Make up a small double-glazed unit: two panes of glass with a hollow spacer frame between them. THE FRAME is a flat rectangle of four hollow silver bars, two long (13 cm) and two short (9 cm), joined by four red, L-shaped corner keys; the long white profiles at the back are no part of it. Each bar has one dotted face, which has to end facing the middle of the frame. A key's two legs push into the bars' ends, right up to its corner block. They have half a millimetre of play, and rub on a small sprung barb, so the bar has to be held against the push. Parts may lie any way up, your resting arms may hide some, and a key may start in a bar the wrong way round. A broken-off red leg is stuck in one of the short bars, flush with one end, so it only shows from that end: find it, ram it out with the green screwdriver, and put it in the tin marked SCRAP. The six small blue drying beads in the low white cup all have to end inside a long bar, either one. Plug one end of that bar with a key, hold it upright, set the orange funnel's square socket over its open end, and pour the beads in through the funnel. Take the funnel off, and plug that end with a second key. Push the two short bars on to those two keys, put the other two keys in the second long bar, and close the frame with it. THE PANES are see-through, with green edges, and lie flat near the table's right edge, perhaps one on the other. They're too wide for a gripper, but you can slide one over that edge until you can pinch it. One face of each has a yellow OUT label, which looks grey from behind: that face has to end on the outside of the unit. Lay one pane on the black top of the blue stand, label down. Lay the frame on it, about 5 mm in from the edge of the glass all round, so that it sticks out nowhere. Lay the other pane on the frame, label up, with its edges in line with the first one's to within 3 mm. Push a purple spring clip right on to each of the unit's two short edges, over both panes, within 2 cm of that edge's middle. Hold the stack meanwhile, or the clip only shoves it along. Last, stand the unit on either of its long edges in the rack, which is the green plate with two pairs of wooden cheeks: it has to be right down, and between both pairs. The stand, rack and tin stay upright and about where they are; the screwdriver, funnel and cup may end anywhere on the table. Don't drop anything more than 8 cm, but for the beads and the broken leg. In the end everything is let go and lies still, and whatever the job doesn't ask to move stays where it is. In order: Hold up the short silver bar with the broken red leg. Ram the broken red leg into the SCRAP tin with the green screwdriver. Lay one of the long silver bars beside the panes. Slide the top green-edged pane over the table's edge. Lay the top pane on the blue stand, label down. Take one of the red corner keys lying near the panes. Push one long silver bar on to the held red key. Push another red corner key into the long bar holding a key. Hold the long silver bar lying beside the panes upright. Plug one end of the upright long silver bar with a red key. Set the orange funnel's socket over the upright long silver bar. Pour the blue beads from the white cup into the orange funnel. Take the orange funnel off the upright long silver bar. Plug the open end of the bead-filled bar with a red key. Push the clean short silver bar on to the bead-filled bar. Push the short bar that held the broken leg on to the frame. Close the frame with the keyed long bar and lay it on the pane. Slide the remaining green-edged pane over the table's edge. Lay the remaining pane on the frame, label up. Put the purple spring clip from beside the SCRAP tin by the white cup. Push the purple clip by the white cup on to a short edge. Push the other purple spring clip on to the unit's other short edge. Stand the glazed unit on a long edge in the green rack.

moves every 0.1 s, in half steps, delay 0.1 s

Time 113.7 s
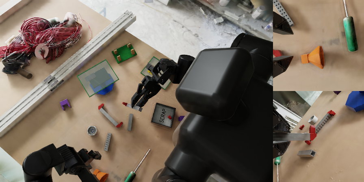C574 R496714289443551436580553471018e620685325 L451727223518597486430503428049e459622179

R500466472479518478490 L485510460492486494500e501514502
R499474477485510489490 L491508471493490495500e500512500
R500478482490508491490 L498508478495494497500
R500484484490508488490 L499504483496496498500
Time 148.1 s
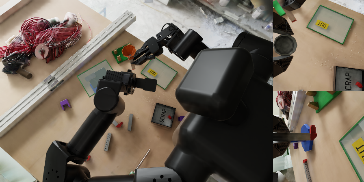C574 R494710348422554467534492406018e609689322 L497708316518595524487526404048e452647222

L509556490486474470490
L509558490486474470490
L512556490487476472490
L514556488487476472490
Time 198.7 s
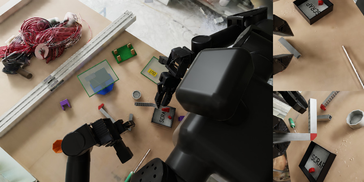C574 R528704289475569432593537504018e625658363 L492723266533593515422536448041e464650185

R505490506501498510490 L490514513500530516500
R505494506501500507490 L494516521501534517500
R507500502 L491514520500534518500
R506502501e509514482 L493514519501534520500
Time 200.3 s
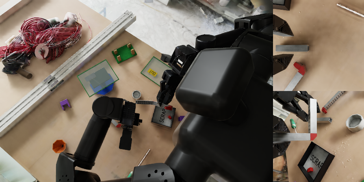C574 R529703290472568432590542505018e631659358 L494732272501600499401502513041e457657216

L485498504
L485500504
L488500505
L488500505
L488500505
L488500505
L488500505
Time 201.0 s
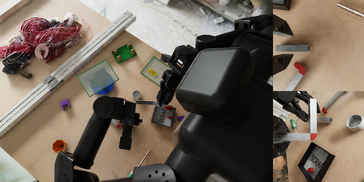C574 R529703290472568432590542504018e631660357 L494731272501600499401501513041e457656216

L491500502
L494500502
hold
hold
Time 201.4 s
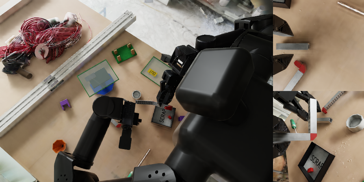C574 R529703290472568432590542504018e631660357 L493732273500600499401500513041e457656216

hold
L497510503
L497520505
L503532503
L504542505502500499500
L506538501e503506500
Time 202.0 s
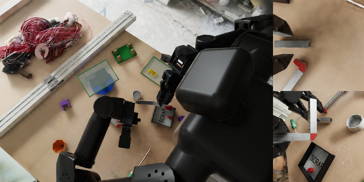C574 R529703290472568432590542504018e631660357 L492735274499600500401499512041e458657216

L509530498e497494503
L499514498
L499508498
L502504499500500500460
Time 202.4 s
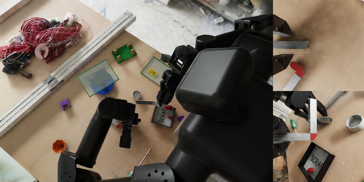C574 R529703290472568432590542504018e631660357 L492741274500600501401500512041e458658217

L503502497499500498460
L503502497499500498467e496494501
L502500499500500500482
L500500497500500500482
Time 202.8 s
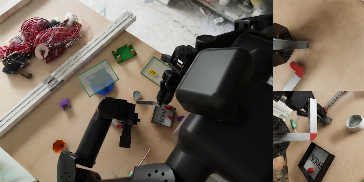C574 R529703290472568432590542504018e631660357 L492741274500600501401500512018e458658217

L500500497500500500482
L500484497
L502466499
L500456500
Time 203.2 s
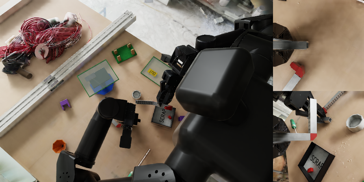C574 R529703290472568432590542504018e631660357 L493739274500600501401500512018e457656217

L496456501
L496474501e485472504
L497492500e491482505
L496498498
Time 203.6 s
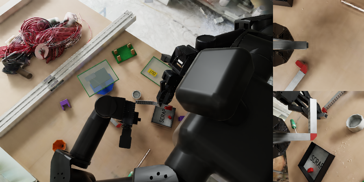C574 R529703290472568432590542504018e631660357 L493733274500600501401500511018e455652217

hold
hold
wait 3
R499504506502504499490 L501494510503496497490
R497508513503508500490 L499488521507492496490
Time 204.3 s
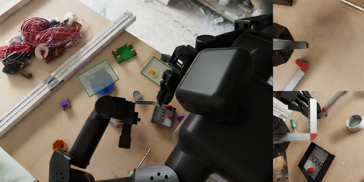C574 R529703290471568432591542504018e632659357 L492733274500600501401500511018e454651217

R495516522507516502490 L493474545515486496490
R496522532508522501490e531484484 L492466559519480492490
R501518523507518499490e526492481 L491472549516484494490
R495516519506518501490 L492474546515484496490
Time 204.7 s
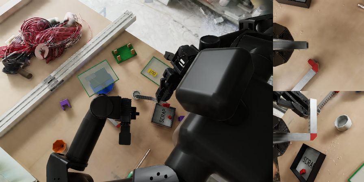C574 R528707296463571440590543496018e635657356 L491728283504599511400504502018e454650215

R488516523504522502490 L495468556516482492490
R489516525506522501490 L493468558515482493490
R487514522504522502490 L491468557515480493490
R480510519503524503490 L496466561514478491490
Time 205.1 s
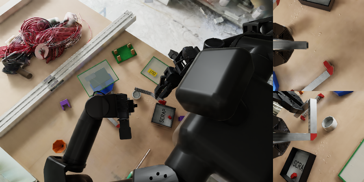C574 R525710302454573450588544484018e639656353 L490722294507597522401509490018e454650214

R481512518501522502490 L496466561514480491490
R477508516498522501490 L497466562514480491490
R473510520498524501490e503534456 L494464565514478491490
R471508519498522504490e502536452 L497466562512480493490
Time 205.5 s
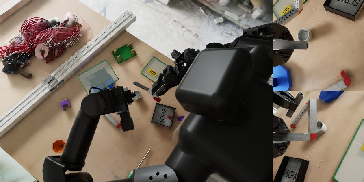C574 R521713307445573459584546470018e640660347 L489715306508594532404517476018e454650216

R473514520494522502490 L496466564510478494490
R471516524493524501490 L497464565509476492490
R469516526496524501490 L497464562509478492490
R467518530493524501490 L497464562509478492490
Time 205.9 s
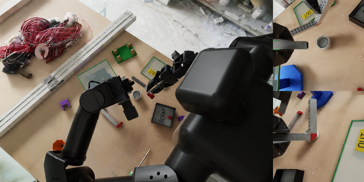C574 R516715311439572465578546457018e640665340 L488709317507592539409522464018e454651219

R469522531490524501490 L496464561509476492490
R472522531492522499490 L498468554508478494490
R475520529493518501490 L504482530505486496490
R478518524493514501490 L509492514503492497490
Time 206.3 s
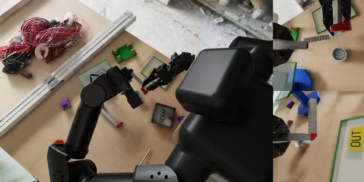C574 R510720317434570472570543443018e637671334 L487702328504589546418529451018e455652224

R482518523494512499490e485520476 L509496505503494497490
R483512520496510498490e486518477 L509496505
R487510516497508500490 L507498505502496499490
R490506513498506501490 L504498505
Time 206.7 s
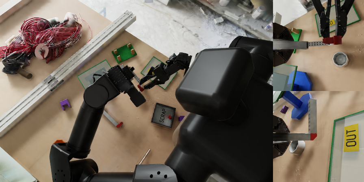C574 R506724321432569475565539435018e634675330 L488700330503588547421531448018e455654225

R492506509497506500490 L504500499
R492504509 L506502495
R492504509497504500490 L506504495
R492506509497504500490 L505504493
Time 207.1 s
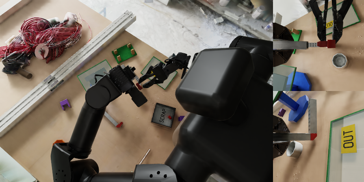C574 R505725323432569476563538432018e633676328 L489700330503588548421532447018e456654224

R492504509498506501490 L505504493
R495504507 L502504496
R500504503
R501504502
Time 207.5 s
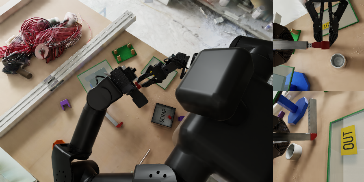C574 R504725324430568477561538430018e632677328 L490701329503588548421532447018e456655224

R501504502
R501504502
R501504502
R501504502
R501504502
R501504502
R501502502
R503502500
R503504500
R503504500
R503502500 L505500496501500502490
R503502500 L508500494503498503490
R503504500 L515504487
R503504500 L519508482503500500490
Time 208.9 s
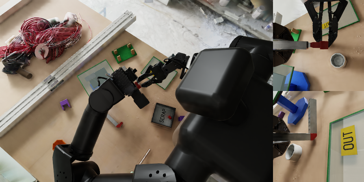C574 R503725324430568477560538430018e632677327 L491701329501587549421531447018e456656222

R503502500 L513508487
R503502500 L513508487
R503504500 L512506490
R503504500 L514508488
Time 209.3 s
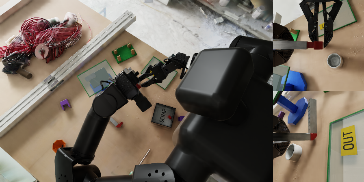C574 R503725324430568477560538430018e632677327 L493702326501587550421531447018e457657220

R503502500 L509506490
R503502500 L509506490
R503502500 L512508490
R501502502 L514510488
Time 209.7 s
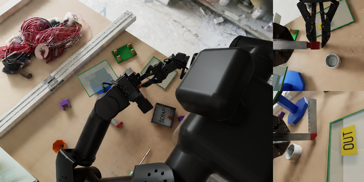C574 R503725324430568477560538430018e632677327 L494703325500586551422532447018e458658219

R501502502 L511510491
L509510495
L507508496
L507508496
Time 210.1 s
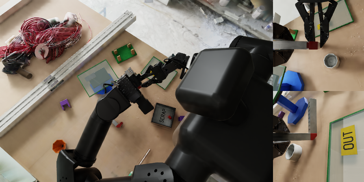C574 R503725324430568477560538430018e632677327 L494703324500586551422532447018e458658218

L506508495
L506508495
L507508496
L507508496
L506508495
L506508495
L507506496
L507506496
L506508495
L506508495
L507506496
L509508492
L511510491
L514512488
L515512487
L514512488
L511510491
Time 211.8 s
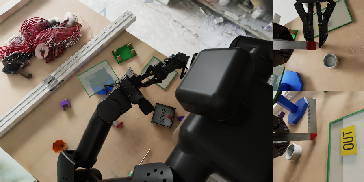C574 R503725324430568477560538430018e632677328 L495703324500586551422532447018e458658217

L509510492
L509510492
L509510492
L509510492
L509510492
L509510492
L509510492
L509510492
L509510492
L509510492
L509510492
L505506496
L502502499500500500490
L502502499500500500514
L502502499500500500514
L502502499500500500513
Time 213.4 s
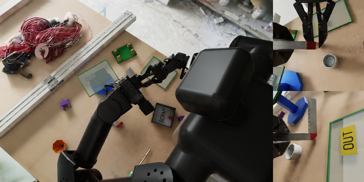C574 R503725324430568477560538430018e632677328 L495704324500586551422532447018e458658217

L502502499500500500506
hold
L504500499
L504500499
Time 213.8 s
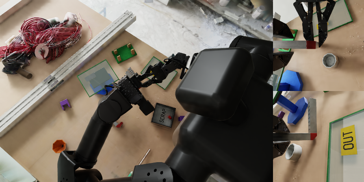C574 R503725324430568477560538430018e632677328 L495704323500586551422532446030e458658216

hold
L502488493
L501478486
L490470472496500498500
L480468460490500498500
R503502500502498499490 L461494457485498497511
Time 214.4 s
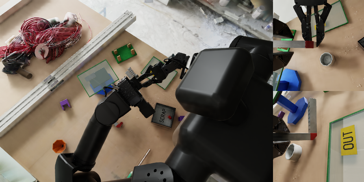C574 R503725324430568477560538430018e632677328 L495700319502588548422531446030e457656215

L450520459479496497511
R503502500503496500490 L451530463478496495509
R504500502508492501490 L455532467479496494500
R504500502514488501490 L452538464478496495500
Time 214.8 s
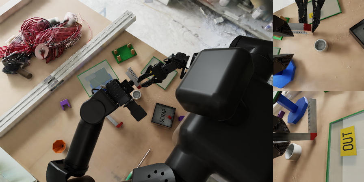C574 R504725324431569477562539432018e632677329 L487704310505593535424526440040e455652212

R504498502517486502490 L450542461476496494500
R503496497518484503490 L451540460475496492500
R503494497521482503490 L448540460475494495500
R501490494521480503490 L451540463476496494500
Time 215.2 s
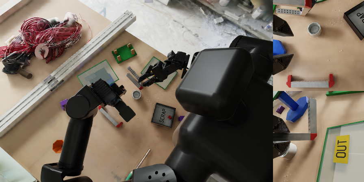C574 R505727325433571480567547442018e633675333 L478712302509598519427519434041e454650212

R498488494519480505490 L455540465475498492500
R498486494519480505490 L452542464476496494500
R499488493519480505490 L453540466476496494500
R501488492521480503490 L454540463475496492500
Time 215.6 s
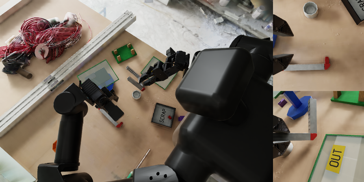C574 R506727326435574482573554458018e633672338 L469721294513599502429511430041e453649216

R499488493521478503490 L455540465476496494500
R498488488519480505490 L457536468479496494500
R499490493524478504490 L467528476483498496500
R503492487525474502490 L472522482486498496500
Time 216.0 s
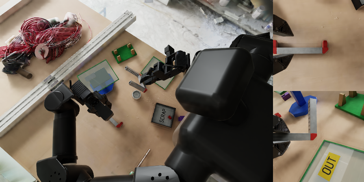C574 R507727326437576486577559476018e633670343 L460729286518597487432503427041e453649222

R499490490515482503490 L486510493493500498500e492480522
R501494489517482502490 L496502501e489476512
R502496490524476501490 L494494502
R504498489528470500490 L496496501
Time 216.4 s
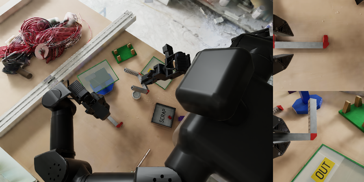C574 R509727326439579490579561496018e632668346 L458731284520596482432500427041e452647226

R505498491530470498490
R507498489529472497490
R505498488526472497490
R505498488526470497490 Le494484505
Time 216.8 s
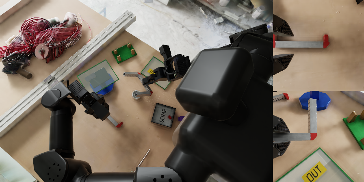C574 R511729326443582496579556523018e630667350 L458731284519596482432500427041e452647226

R504496489527470495490 Le494484505
R504494489526470494490e485502510 L494496499
R502492490525468495490
R501488492525468495490
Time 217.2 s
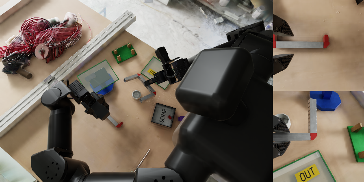C574 R513730325448585501575545548018e628666353 L458731285519596482432500427041e451645226

R504486492526470494490
R501482489525470495490
R501482486522468495490
R498484488516476497490
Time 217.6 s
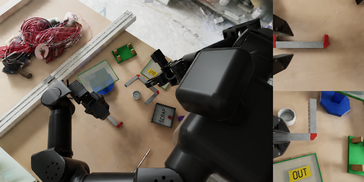C574 R514729325452587506567532567018e624666356 L458731285519596482432500427041e451645226

R498484491510484499490
R497488490503490500490
R497490490500494500490
R498492491
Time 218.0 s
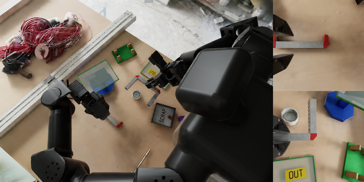C574 R514728325454588508560524576018e621666358 L458731285519596482432500427041e451645226

R498494491
R498494488
R498494488
R499494490
R498494491
R498494491
R498494491
R498494491
R498494491
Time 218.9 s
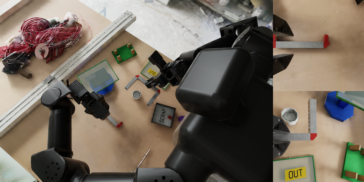C574 R514728325454588508560524576018e621666358 L458731285519596482432500427041e451645226

R498494491
R498496494
R499498496
hold
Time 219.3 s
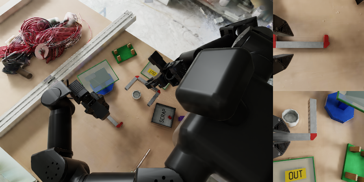C574 R514727324453588508559525577018e621666358 L458731285519596482432500427041e451645226

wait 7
L503510497
L506520498
L509534495
L510542494498500501500
L513538494
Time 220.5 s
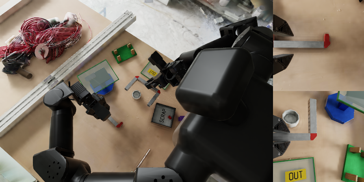C574 R514727324453588507559525577018e621666358 L458735284519597482432500427041e452646226

L512528495
L507518499
L504510499
L504504502502500499460
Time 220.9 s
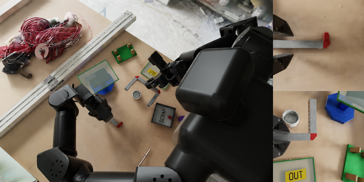C574 R514727324453588507559525577018e621666358 L459740283518597482432499427041e453648226

L503502500502500499460
L503502500500500500467
L502502499500500500482
L502502499500500500482
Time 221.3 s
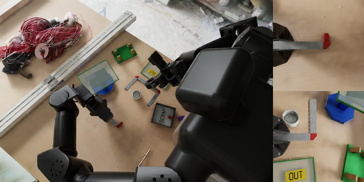C574 R514727324453588507559525577018e621666358 L460740283519597482432500426018e453649226

L500502500500502500482
L501484502
L501466502
L500456503
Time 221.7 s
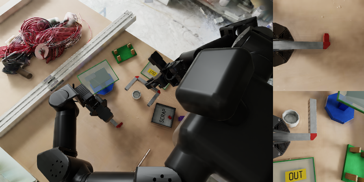C574 R514727324453588507559525577018e621666358 L460738283519596481432499427018e453648226

L497456500
L498472501
L498490501
hold
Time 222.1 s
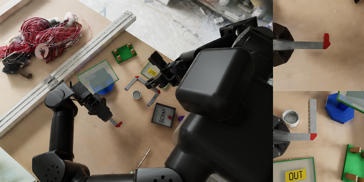C574 R514727324453588507559525577018e621666358 L460732283519597482432499427018e451645224

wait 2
R497500500501500502490 L511492504497496503490
R493500498 L524484506497494505490
R486500496503498503490 L544472513492492509490
R482500497 L556462514488488510490
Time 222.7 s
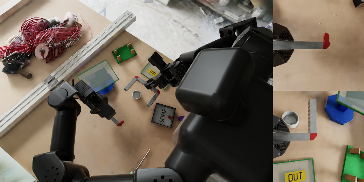C574 R514727323452588508558525577018e621667358 L462730284517597481434497425018e451645223

R483502498503498503490 L553466513491492508490
R480502498503498503490 L551468515492492509490e491472520
R480502498504498502490 L550470516491490510490e489466530
R482500497505498503490 L544468518491494510490
